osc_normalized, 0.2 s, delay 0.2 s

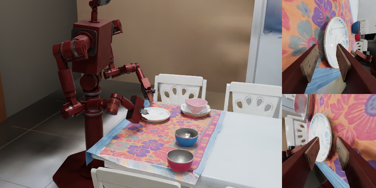R 420 -274 70, 45 64 -62, -10 -66 -75, 28. L 414 -26 69, 47 -63 -62, 13 -65 75, 28. Base. Head -31 53. Camera 737 -2043 863, -18 92 -34, 98 19 0

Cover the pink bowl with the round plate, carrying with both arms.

[0.042, 0.057, -0.060, 0.000, 0.000, 0.000, 0.37, 0.042, -0.053, -0.060, 0.000, 0.000, 0.000, 0.38, 0.000, 0.000, 0.000, 0.000, 0.000]
